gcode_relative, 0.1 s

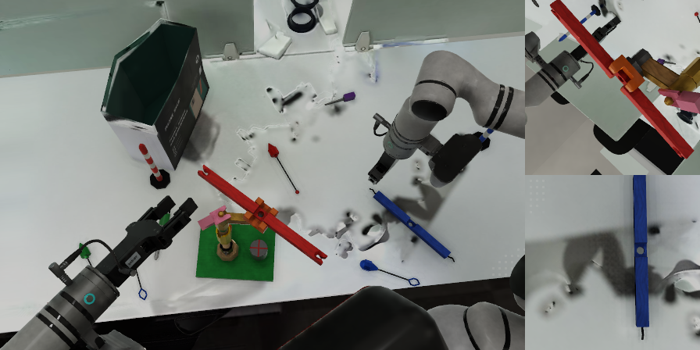R 278 -341 127, 1 -1 -100, -20 98 -1, 30. L 359 37 363, 32 -92 -24, 61 39 -69, 54. Camera 124 49 1017, 30 -20 -93, -57 -82 0

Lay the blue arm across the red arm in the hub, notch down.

T1 G91 G1 X-0.5 Y-2.2 Z-2.7 A0.1 B0.4 C-0.3 S30.8
T2 G91 G1 X0.0 Y0.0 Z0.0 A0.0 B0.0 C0.0 S54.8
